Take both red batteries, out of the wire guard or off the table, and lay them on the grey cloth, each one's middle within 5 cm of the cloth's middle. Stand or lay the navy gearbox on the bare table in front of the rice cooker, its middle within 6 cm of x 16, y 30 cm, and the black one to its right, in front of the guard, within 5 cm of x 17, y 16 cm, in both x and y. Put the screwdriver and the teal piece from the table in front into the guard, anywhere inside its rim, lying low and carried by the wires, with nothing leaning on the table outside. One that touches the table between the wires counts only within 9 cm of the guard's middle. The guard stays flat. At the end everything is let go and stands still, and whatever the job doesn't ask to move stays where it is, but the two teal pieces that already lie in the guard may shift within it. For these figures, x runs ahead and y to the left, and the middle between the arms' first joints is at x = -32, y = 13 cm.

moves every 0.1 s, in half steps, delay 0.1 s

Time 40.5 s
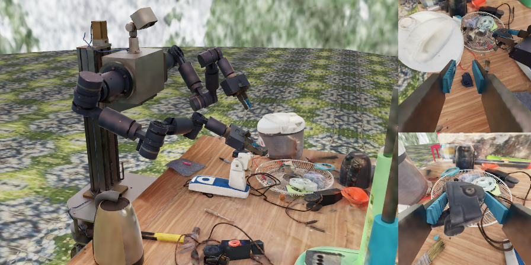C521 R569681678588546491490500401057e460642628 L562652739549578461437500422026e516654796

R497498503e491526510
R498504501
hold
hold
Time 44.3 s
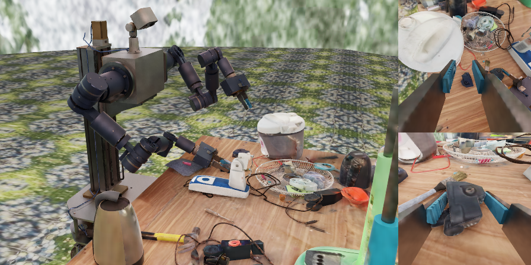C521 R536713697588546487485500401057e447665642 L562652739549578461437500422026e516654796

hold
R500502500500500500514
R500502500500500500509
hold
hold
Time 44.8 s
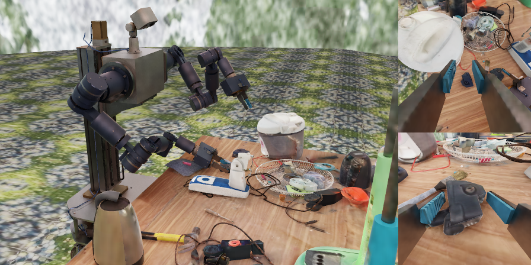C521 R535713697587547487485500401067e447665642 L562652739549578461437500422026e516654796

hold
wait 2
R503486501
R504474501
R526450501
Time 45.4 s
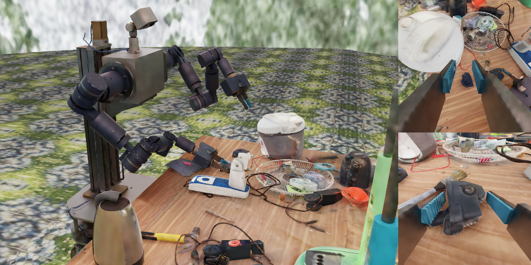C521 R536711697587547487485500401066e448663643 L562652739549578461437500422026e516654796

R546430504
R558422507500500500481
R562422507500500500481
R562420507502500499477
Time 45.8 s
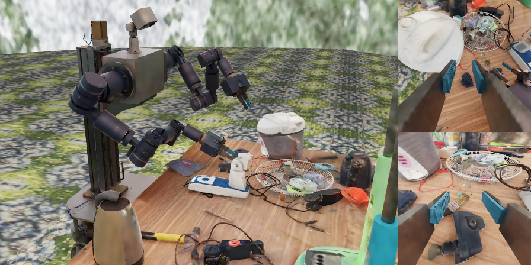C521 R545697698587547486485500401050e453657644 L562652739549578461437500422026e516654796

R562420507500500500481
R551436505499500498485e515478522
R538452505501500497489e505492519
R518478502
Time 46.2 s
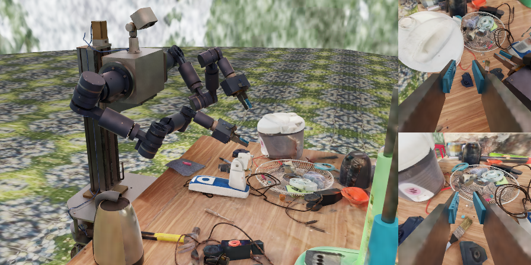C521 R557683699587547486485500401022e459650647 L562652739549578461437500422026e516654796

R503494501
hold
hold
R502506499497498503500e502498499
R502522499495492510500e502496495
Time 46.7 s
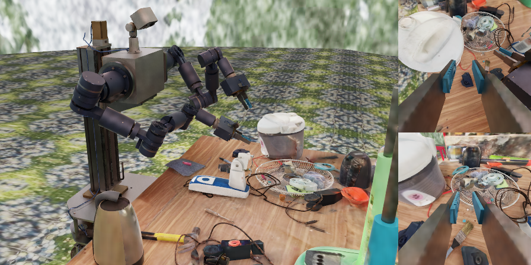C521 R559681699587547487485500401021e459649648 L562652739549578461437500422026e516654796

R504544499494486517500e502498487
R504560499491480522500e503496484
R502568499490476525500e503494480
R500572500492472526500e503494478
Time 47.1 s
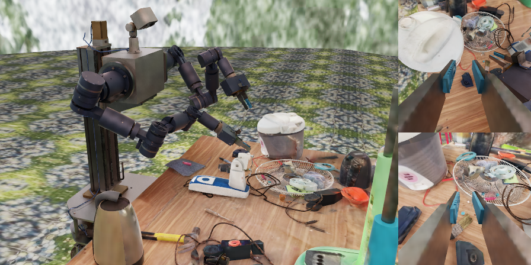C521 R559691700581558494499492400020e459648645 L562652739549578461437500422026e516654796

R498568501496470525500e501494472
R499560503499468522500e502494471
R501548504504468518500e502492470
R503532503509472512500e501492472
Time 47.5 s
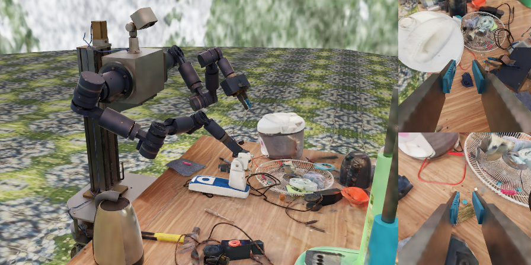C521 R559706701569572511525491404020e460647640 L562652739549578461437500422026e516654796

R505520502509476507500e499494475
R509508501510480503500e501494478
R511500500508484499500e499494481
R511498500508488499500e500496487
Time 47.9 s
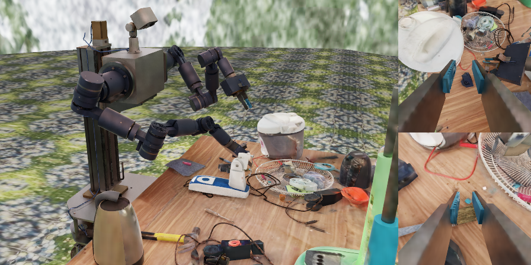C521 R560710701562573528543498410020e460646635 L562652739549578461437500422026e516654796

R506496498504494499500e499496492
R502498499e501498496
hold
hold
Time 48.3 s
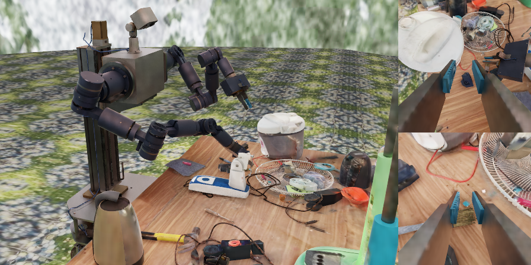C521 R561709701561572532546500411020e460645633 L562652739549578461437500422026e516654796

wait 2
R502502499
R502504499501502502500
R502504499
R502502499499500503500
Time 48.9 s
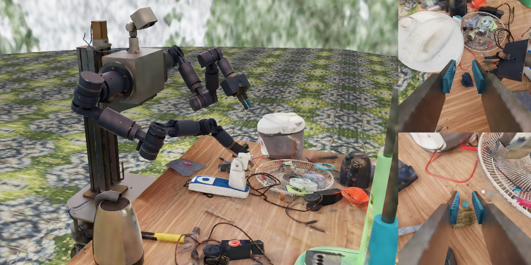C521 R562710701561573531545500411020e460645634 L562652739549578461437500422026e516654796

R502502499
R503504501499500503500e498508513
R504506501e499508515
R501506502501502502500
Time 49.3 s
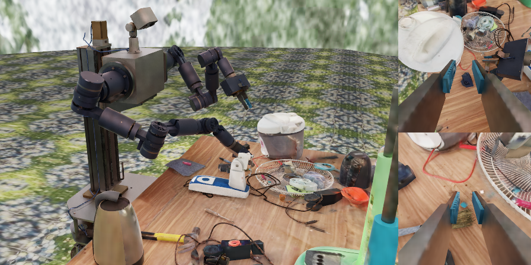C521 R563710700560574531546500411020e460645635 L562652739549578461437500422026e516654796

R502504499
R503504501499500503500
R502504499
R503502501499502503500
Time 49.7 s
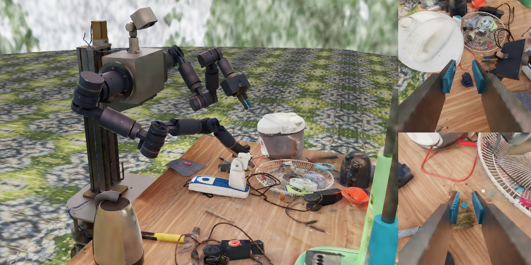C521 R563711701559575530545501411020e461645637 L562652739549578461437500422026e516654796

R503504501
R500504500
R500504500
R500506500
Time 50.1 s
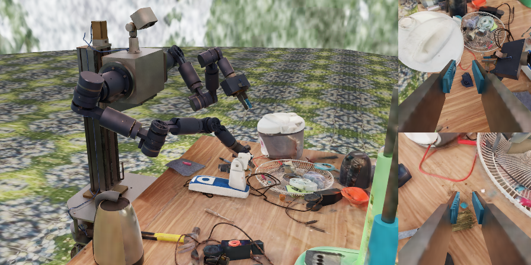C521 R563711701559576529544500410020e461644638 L562652739549578461437500422026e516654796

R499506498
R500504500
R500506500
R500506500
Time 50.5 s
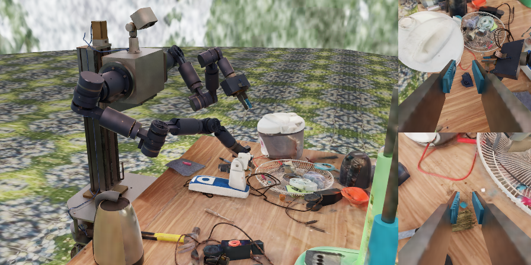C521 R563713700559576529544501410020e461645638 L562652739549578461437500422026e516654796

R500504500
R500504500
R500506500
R500506500
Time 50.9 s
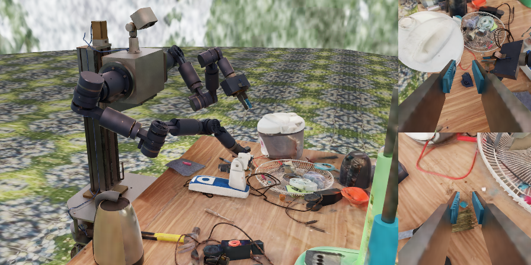C521 R563713700559576529544501410020e461645639 L562652739549578461437500422026e516654796

R500504500
R500504500
R500506500
R500506500
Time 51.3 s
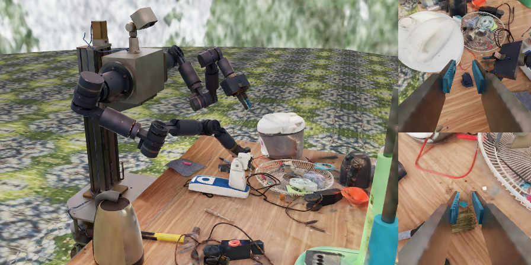C521 R564714701559575529544500410020e461645639 L562652739549578461437500422026e516654796

R500500500
R500500500
R500500500
R500498500
hold
R498500501
R496500501
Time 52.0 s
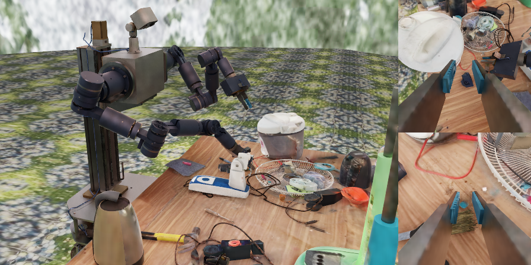C521 R563714701559575529544500410020e461645639 L562652739549578461437500422026e516654796

hold
R498500501500500500486
R498500501500500500486
hold
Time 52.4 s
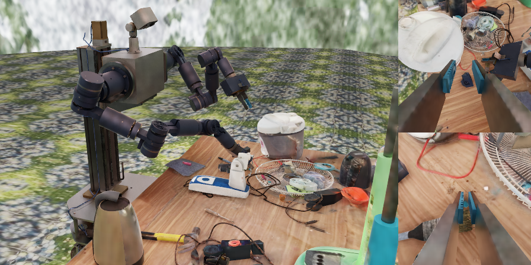C521 R563714701559576529544501410008e461645639 L562652739549578461437500422026e516654796

hold
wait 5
R501486497
R503472497
R509460495
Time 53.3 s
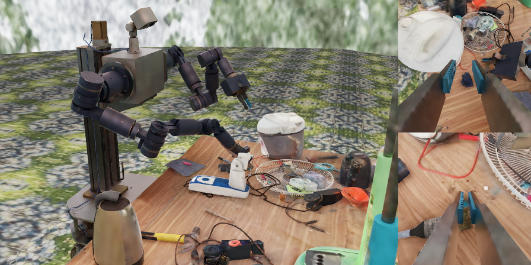C521 R563713701559576529544500410008e461645638 L562652739549578461437500422026e516654796

R512454491
R508474493
R501494497
hold
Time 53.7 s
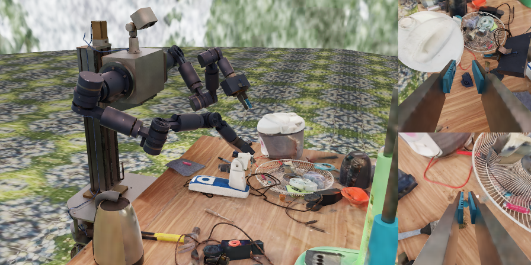C521 R565705700559575529544500410008e462641637 L562652739549578461437500422026e516654796

hold
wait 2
R506496500501500497500e499502503
R520486497502504493500e498506505
R537472495504508488500e498510511
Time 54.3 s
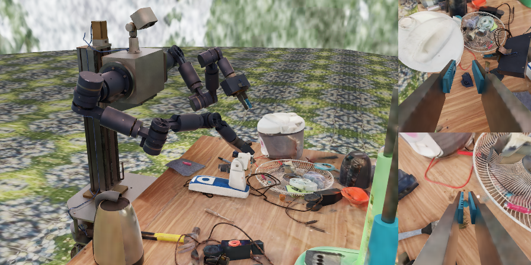C521 R565705699560575529543500410008e462642637 L562652739549578461437500422026e516654796

R549462489505510485500e495514517
R555456482506514483500e493518522
R557458475508516480500e491522522
R554466468506518481500e490524525
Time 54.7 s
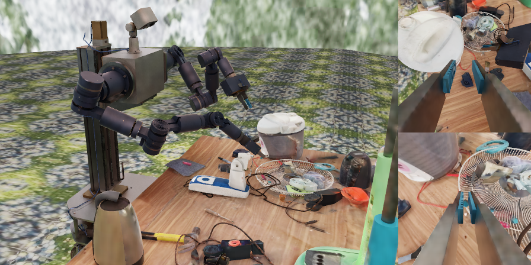C521 R578695695573564525533500406008e461646641 L562652739549578461437500422026e516654796

R548476461505518483500e489526528
R538488458505518483500e487526528
R527504458504516488500e484528527
R517518466502512493500e486524531
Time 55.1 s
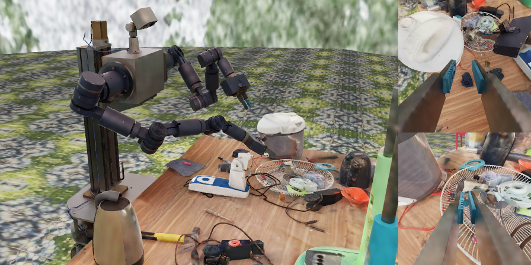C521 R587692687582554518521500402008e458650646 L562652739549578461437500422026e516654796

R509528473501512496500e487520528
R502532482501510496500e486518526
R496532489499506498500e489516521
R495528493e491510516
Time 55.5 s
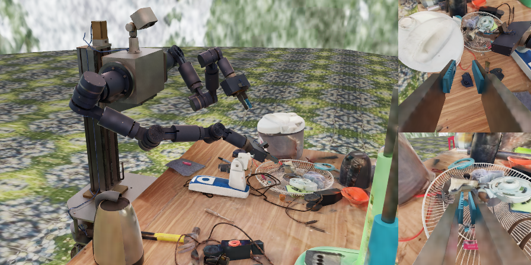C521 R588698681585551511513500401008e455655652 L562652739549578461437500422026e516654796

R497516497500502500500e495506510
R498504501e499502503
hold
hold
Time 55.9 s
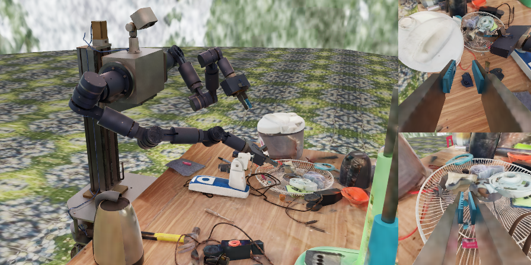C521 R588701681585551510511500401008e454656654 L562652739549578461437500422026e516654796

hold
hold
R500506500
R502510499
R502516499
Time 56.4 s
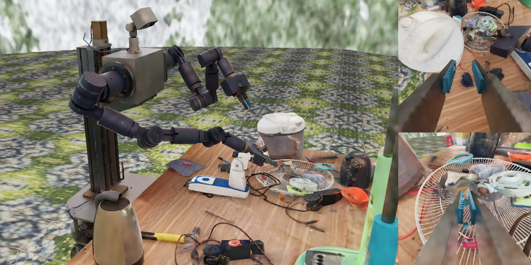C521 R588702680585551510511501401008e454656654 L562652739549578461437500422026e516654796

R501520502
R500522500
R502520499
R503518501
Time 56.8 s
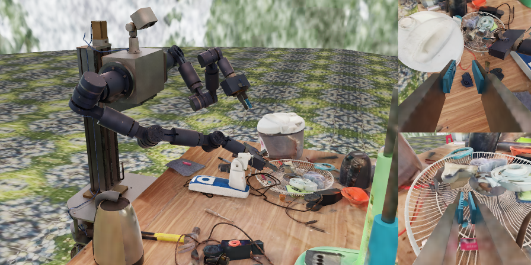C521 R588706680585552510511501401008e454655656 L562652739549578461437500422026e516654796

R501516502
R501512502
R501510502
R501508502
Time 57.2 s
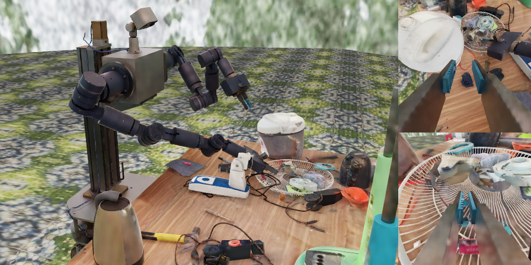C521 R588710680585552510511501401008e455654658 L562652739549578461437500422026e516654796

R500506500
R500504500
hold
R501500502500500500512
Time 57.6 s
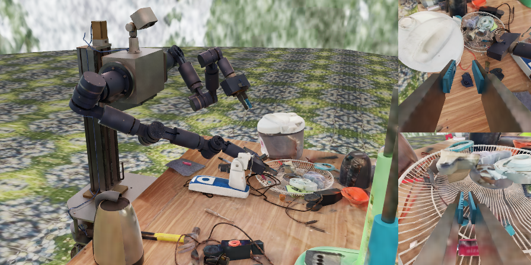C521 R588711680585552510511501401008e455653659 L562652739549578461437500422026e516654796

R501500502500500500512
hold
hold
hold
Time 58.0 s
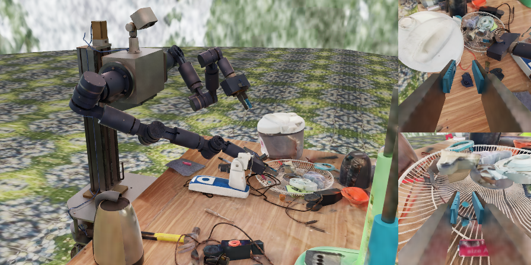C521 R588711680585552510511501401020e455653659 L562652739549578461437500422026e516654796

hold
R500494500
R500488500
R494470502501500502506
R491456499501500502506e496516448
R477442502503502501524e491518435
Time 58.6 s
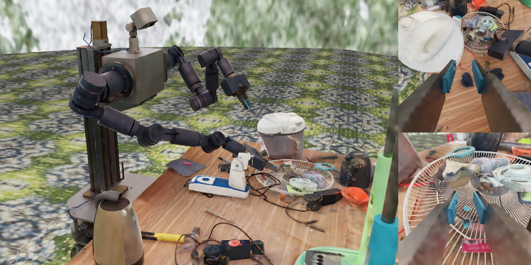C521 R588703681585551510512500401026e454656654 L562652739549578461437500422026e516654796

R465436502498500501523
R471446502500500500518
R481464501500502500512
R490482502
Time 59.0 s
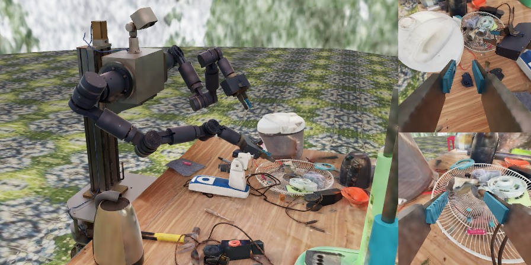C521 R582692682585552509511500401061e452659646 L562652739549578461437500422026e516654796

R497496499
hold
hold
hold
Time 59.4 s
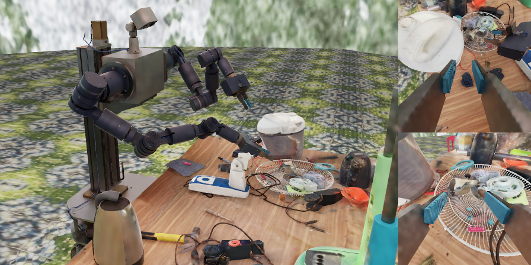C521 R581692682585552510511500401061e453658647 L562652739549578461437500422026e516654796

R499510503502504506500e507492508
R488530509504516522500e521472533
R472544512502528535500e531452557
R456540514502534540500e534442569
R449528506498532535500e525444563
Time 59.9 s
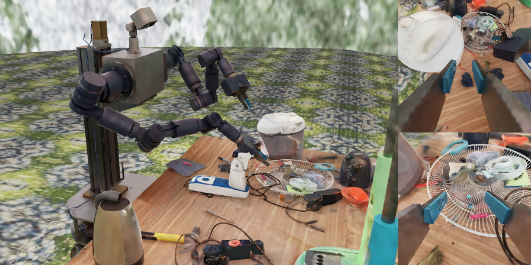C521 R575701683571570495491502400061e457651654 L562652739549578461437500422026e516654796

R463510505497520522500e513462542
R486502503499508509500e504484518
hold
hold
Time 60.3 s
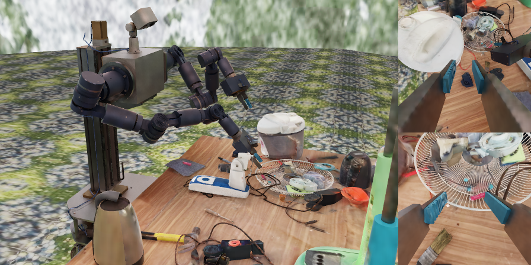C521 R570702684563577488482500402061e460645661 L562652739549578461437500422026e516654796

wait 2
R504512482e500502494
R509536450502500506500e503502484
R509540443501500508500e505498485
R500500500500500500500
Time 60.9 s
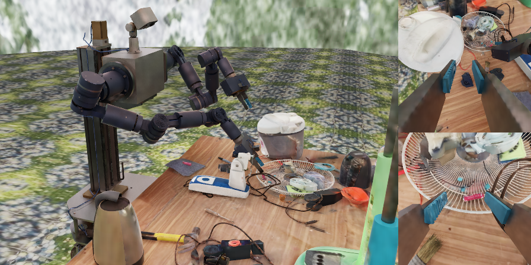C521 R572705679562578489483500402061e460645660 L562652739549578461437500422026e516654796

R500500500500500500500
R494526479500502506500
R499502498
R494512494501504504500
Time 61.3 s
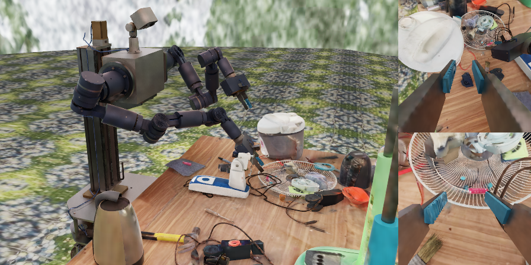C521 R572705679562578489484500401061e460645660 L562652739549578461437500422026e516654796

R497500503
R496508495
hold
hold
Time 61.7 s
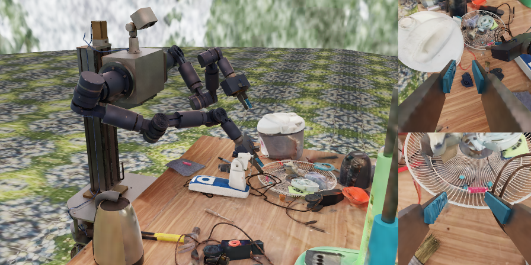C521 R572706679561578489483499402061e460645660 L562652739549578461437500422026e516654796

hold
R498496501
R498490501
R503484503499498496500
R510482505499494492500
